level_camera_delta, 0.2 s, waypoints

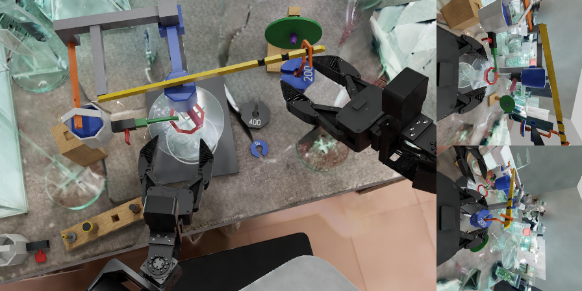R 127 647 271, -61 40 68, 75 0 67, 54. L -73 784 197, 8 29 95, 100 1 -8, 76. Camera 977, 0 97 23, 100 0 0

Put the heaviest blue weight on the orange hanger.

R501526500499500500459 L454488473507485500459
